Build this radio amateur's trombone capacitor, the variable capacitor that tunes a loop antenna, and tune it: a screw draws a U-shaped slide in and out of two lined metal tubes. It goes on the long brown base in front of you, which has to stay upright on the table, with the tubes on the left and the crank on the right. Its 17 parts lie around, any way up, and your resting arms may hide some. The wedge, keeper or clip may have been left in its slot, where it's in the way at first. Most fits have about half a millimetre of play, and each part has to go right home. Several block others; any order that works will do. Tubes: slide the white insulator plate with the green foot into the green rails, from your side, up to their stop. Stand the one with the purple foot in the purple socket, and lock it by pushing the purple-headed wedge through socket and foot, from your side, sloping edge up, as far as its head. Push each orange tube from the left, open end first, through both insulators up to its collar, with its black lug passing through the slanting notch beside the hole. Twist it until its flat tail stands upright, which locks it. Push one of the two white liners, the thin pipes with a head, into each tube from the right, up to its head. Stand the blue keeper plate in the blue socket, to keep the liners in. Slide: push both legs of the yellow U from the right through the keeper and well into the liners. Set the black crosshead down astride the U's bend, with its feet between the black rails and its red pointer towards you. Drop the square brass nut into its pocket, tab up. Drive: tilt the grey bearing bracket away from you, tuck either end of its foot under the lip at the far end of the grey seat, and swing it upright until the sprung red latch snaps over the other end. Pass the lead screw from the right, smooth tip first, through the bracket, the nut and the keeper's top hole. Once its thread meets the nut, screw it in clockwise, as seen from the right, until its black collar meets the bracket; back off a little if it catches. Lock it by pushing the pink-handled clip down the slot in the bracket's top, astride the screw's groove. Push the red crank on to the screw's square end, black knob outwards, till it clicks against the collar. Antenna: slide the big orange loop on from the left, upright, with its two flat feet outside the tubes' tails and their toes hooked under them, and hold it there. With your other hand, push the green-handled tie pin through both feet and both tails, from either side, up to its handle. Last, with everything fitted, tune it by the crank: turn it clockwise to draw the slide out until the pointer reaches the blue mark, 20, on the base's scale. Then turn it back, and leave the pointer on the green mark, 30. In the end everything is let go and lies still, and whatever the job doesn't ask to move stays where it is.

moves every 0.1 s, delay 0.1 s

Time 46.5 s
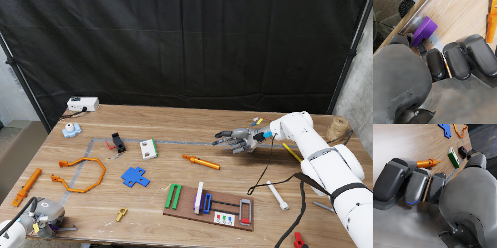C542 R532676424409513460502407464058e582610335 L394705349474597499494500600011e396611234

R477503472504490497493 L510480504502504501492
R475502472504489497493 L519483505503507502492
R477502476504490496500 L521486505503507502492
R478502476503490496500 L526489507504508502492
R478502476503490497500 L533492508505510503492
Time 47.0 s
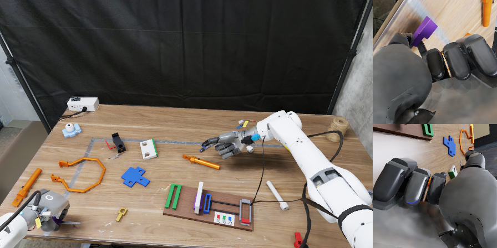C542 R518675411419522445504410458054e587622327 L402696351471596506504495600011e396608232

R477501475503490497500 L538494509505512503492
R477502475503490497492 L539495508505512503492
R477502475503490497492 L538494509505512503492
R476501475504490497500 L539494509505512503492
R475501474504490497500e501500500 L539493510505512503492
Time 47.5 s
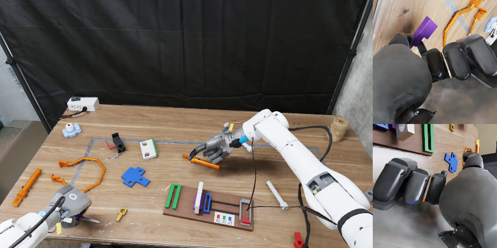C542 R508675402429529435507412453045e586625326 L418694354468593519522488597011e395608233

R474500474503490497500e500497502 L539493511506513503492
R478503476504490495500 L539493511506513503492
R478501477504490496492 L539493511505512503492
R476500477504490497492 L540492511506512503492
R475499476503489497500 L539492512506513503492e497506515
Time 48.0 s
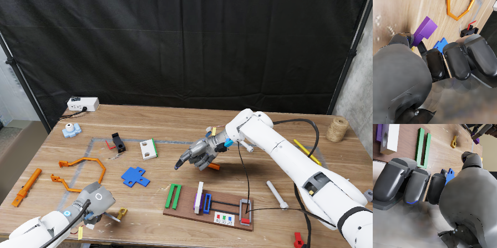C542 R494675389444537426511415449037e584624326 L438691358468588535544481587011e393609240

R484499485502493498500 L539493511506513503492
R494500494 L539491512506512503492
L540491512506512503492
L539491511506513503492
R502502501 L539491511506513503492
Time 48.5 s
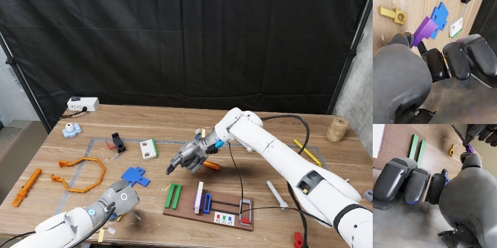C542 R489674385450539423513415449037e582624327 L456689361473583549563477574011e392611248

R502502501e505496502 L538491512506512503492
Re505495502 L538491513506512504492
R502501501 L538490513506512504492e503517521
L536490513506512503492e506520517
L525490511505507501492
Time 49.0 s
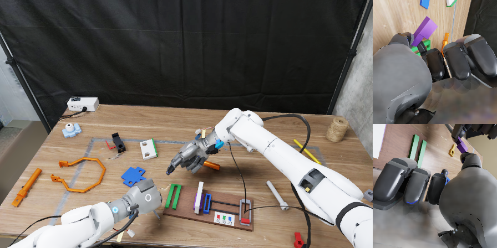C542 R489675385450539423513415449037e583623328 L474687364479576561578476557011e392615258

L519491511504506501492
L518493508504506501492
L518494507504506501492
L515495506503504501492
L512495506502503500492
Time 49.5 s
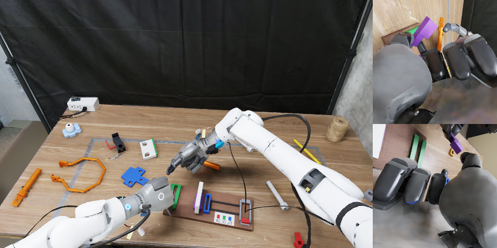C542 R489675385450539423513415449037e583623328 L482685367483573567584475548011e394620263

L510495505502503500492
L508495505502503501492
L508497504
L508496504502502500492
L508496504502503500492
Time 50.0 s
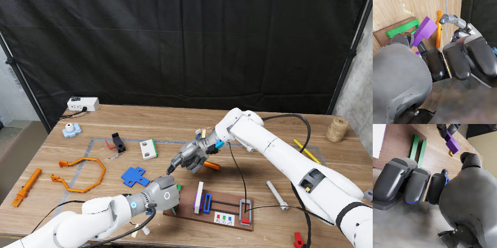C542 R489675385450539423513415449037e583623328 L486684368486571569586474544011e395622265

L505497503
L502498503
L500498502
hold
hold
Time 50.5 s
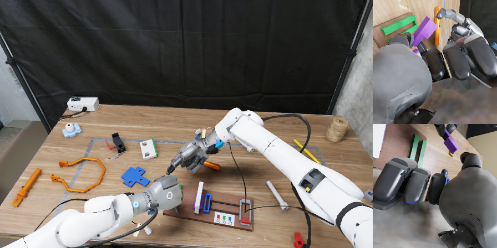C542 R489675385450539423513415449037e584623327 L488683368487570570587474542011e395623266

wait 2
R496504492501500499500
R493507485
R492508482
R493508485
R494506489500500499500
R495505490
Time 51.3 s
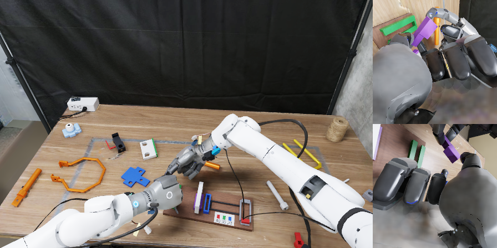C542 R486677380450541423512416448037e584626325 L488683368487570570587474542011e395623266

R496504492
R497504492
R497504494
R496504494
R496504494
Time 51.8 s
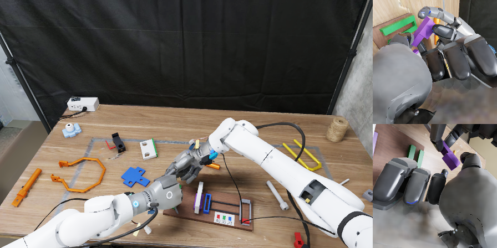C542 R484679376450541424511416447037e584628323 L488683368487570570587474542010e395623266

R497503495500499500486
R499501497500499500486
R499500499500500500495
hold
hold
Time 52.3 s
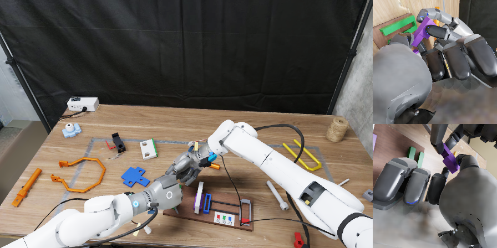C542 R484680375451541423511416448022e584629323 L488683368487570570587474542010e395623266

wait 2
R499500499500500501489
R499500499500500501489
hold
R502502501
R501502501
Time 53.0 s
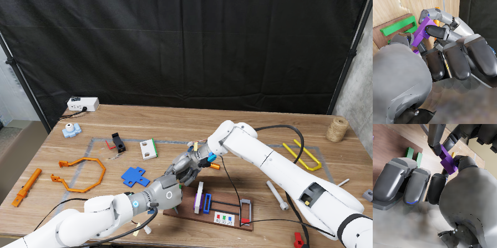C542 R483679375451541423512416448012e584629323 L487683368487570570587474542010e395623266

R501502501
R501502501500500499489
R501502501500500499489
R502502501500500499491
R502502501500500499491
R502502501500500499491
R502502501
R502502501
R502502501
R501502501
R501501501
R501501501
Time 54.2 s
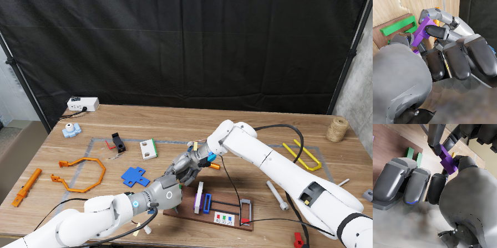C542 R483679375451541423512415448012e584629323 L487683368487570570587474542010e395623266

R501502501
R501502501
R501501501 L500500500500500500514
R501501501 L500500500500500500507
R501501501 L500500499500500500518
L498502499499500500514
L499501499499500500510
L499501498
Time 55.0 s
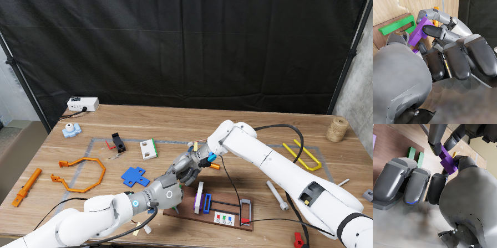C542 R484680375451541423511415448012e584629323 L488683369487570570587474542027e395621266

L501493489
L503485481
L503476481
L500472486
L494462503500501502500e495488500
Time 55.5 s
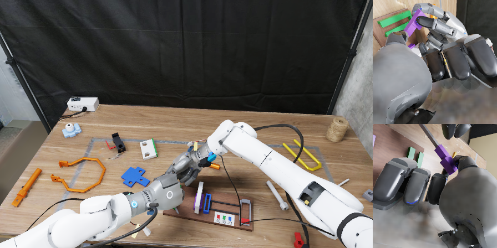C542 R484680375451541423511415448012e585629323 L488673363487571570587473542028e392616266

L490456517500502503500e497493508
R505502484506492499491 L485454532501501502500
R509504468512485497491 L483457540502501503500
R511505457514480496491 L479472544502502504513e500497531
R511506454513479496491 L478482546502503504513e504506531
